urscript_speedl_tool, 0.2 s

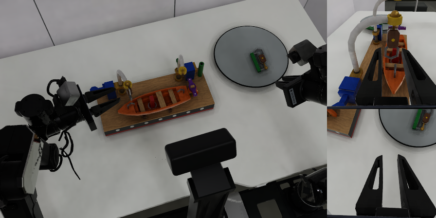R 283 715 433, -37 71 60, 85 0 52, 20. L -123 754 416, 90 0 44, 44 0 -90, 28. Camera 902, 0 89 45, 100 0 0

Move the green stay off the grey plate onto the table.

speedl(in_tool([0.000, 0.000, 0.000, 0.00, 0.00, 0.00]), a=5) # right
rq_move(199) # right
speedl(in_tool([-0.002, 0.002, -0.003, 0.00, 0.00, 0.00]), a=5) # left
rq_move(179) # left
